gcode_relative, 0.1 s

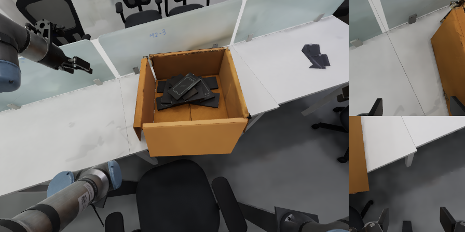R 405 -451 387, 24 0 -97, 7 -100 2, 70. L 440 491 375, 37 0 -93, 5 -100 2, 87. Camera 91 -9 774, 43 17 -89, 18 -98 -10

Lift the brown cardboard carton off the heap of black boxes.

T1 G91 G1 X8.3 Y21.3 Z-12.3 A-0.5 B4.5 C0.6 S69.6
T2 G91 G1 X19.8 Y-13.0 Z-10.7 A0.0 B1.8 C0.6 S87.0
